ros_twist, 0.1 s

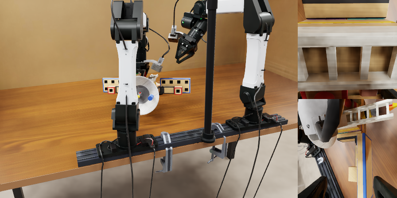R 252 -46 230, -16 66 -73, 69 -45 -56, 50. L 269 122 137, -18 5 -98, -85 50 18, 63. Camera -722 420 517, 87 -30 -40, -33 -95 -1

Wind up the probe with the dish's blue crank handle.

right_twist: {linear: {x: -0.046, y: 0.068, z: -0.022}, angular: {x: 0.02, y: 0.23, z: -0.03}}
right_gripper: {position: 0.050}
left_twist: {linear: {x: -0.070, y: 0.070, z: 0.017}, angular: {x: 0.01, y: -0.18, z: 0.32}}
left_gripper: {position: 0.023}
